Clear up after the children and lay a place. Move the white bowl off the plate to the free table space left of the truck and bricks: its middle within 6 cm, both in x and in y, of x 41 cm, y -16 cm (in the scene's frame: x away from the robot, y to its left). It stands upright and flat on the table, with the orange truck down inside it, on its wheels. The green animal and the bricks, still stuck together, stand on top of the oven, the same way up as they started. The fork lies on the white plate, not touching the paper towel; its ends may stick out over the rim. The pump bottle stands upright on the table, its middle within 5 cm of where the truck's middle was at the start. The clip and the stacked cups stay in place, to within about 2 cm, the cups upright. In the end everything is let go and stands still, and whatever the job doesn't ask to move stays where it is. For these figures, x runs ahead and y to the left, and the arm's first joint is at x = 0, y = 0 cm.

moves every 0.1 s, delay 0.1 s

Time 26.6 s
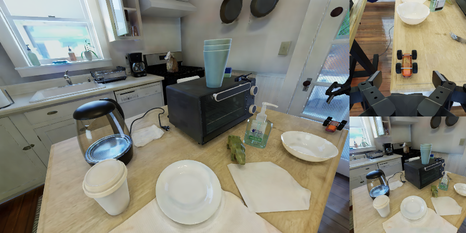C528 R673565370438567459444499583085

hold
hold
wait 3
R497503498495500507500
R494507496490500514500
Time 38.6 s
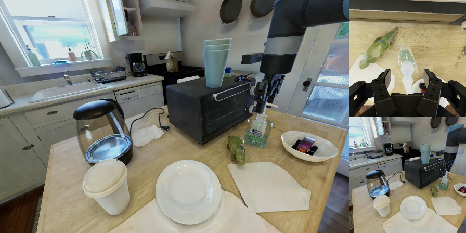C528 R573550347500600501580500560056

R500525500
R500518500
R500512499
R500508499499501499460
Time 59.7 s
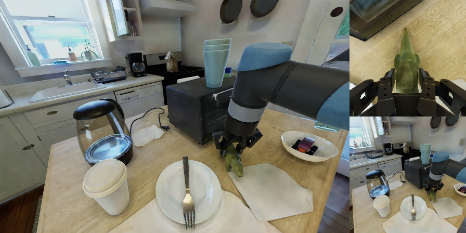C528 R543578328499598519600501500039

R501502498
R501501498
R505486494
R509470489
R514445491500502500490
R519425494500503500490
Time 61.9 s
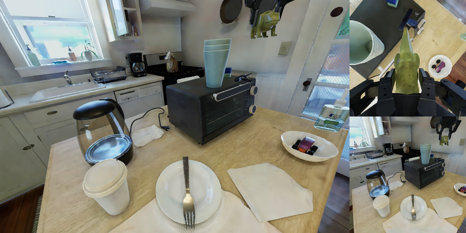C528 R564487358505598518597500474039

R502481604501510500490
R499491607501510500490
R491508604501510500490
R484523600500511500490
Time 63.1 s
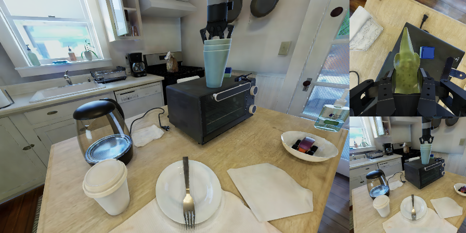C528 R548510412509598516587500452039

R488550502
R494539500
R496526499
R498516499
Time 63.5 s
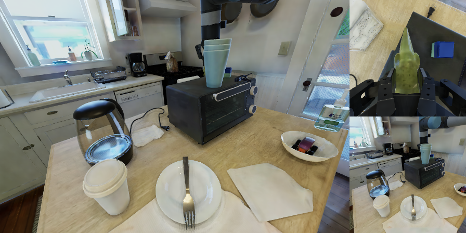C528 R544523413509598516587500450039

R498509499
R499505499
R499503499
R499502499
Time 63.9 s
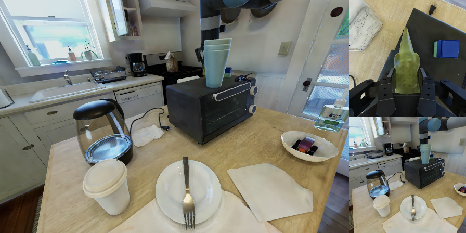C528 R544526413509598516586500450039

hold
hold
hold
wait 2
R500499501500500500518
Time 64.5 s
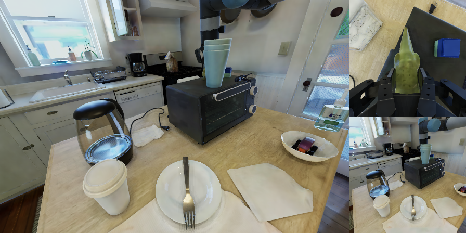C528 R544526413509598516586500450039

R500499501500500500518
R500498501500500500518
R500498500500500500518
R499483498500500500515
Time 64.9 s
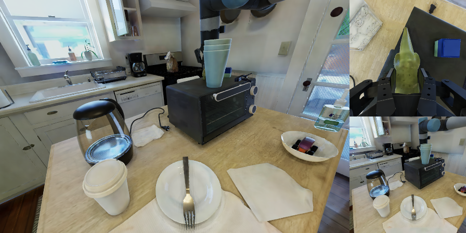C528 R544526413510598516586500450049

R497469496
R495448494500500500512
R494430492501500500512
R494426491501500500523
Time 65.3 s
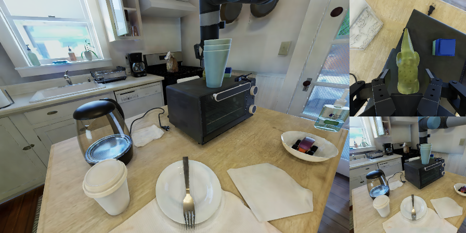C528 R543520412510598516586499450057

R495428491501500500523
R496440492501500500518
R497452494500500500516
R498468496500500500507
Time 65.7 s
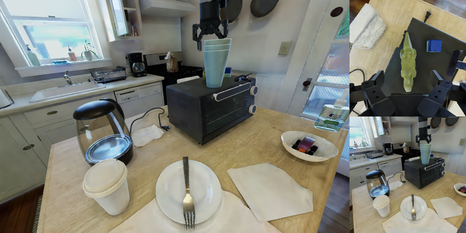C528 R542504410510598516586500450079

R499480497500500500505
R499489498
R499495499
R500497500
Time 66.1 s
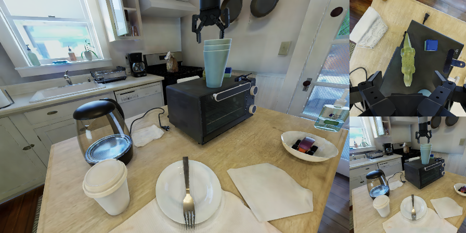C528 R542498410510598516586500450085

R500499500
hold
hold
hold
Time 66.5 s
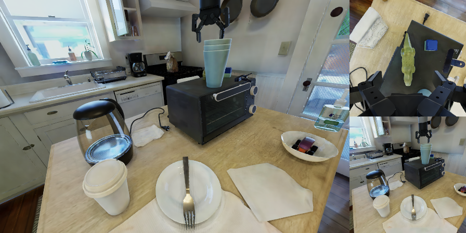C528 R541497410510598516586500450085

hold
hold
hold
hold
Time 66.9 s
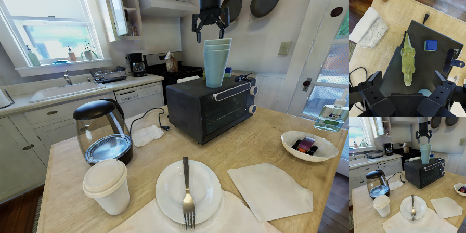C528 R541497410510598516586500450085

hold
hold
hold
hold
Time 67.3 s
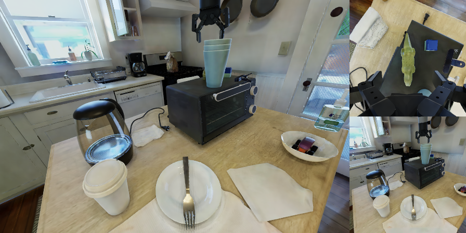C528 R541497410510598516586500450085

hold
hold
hold
hold
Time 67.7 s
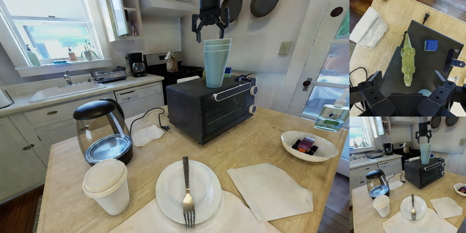C528 R541497410510598516586500450085

done
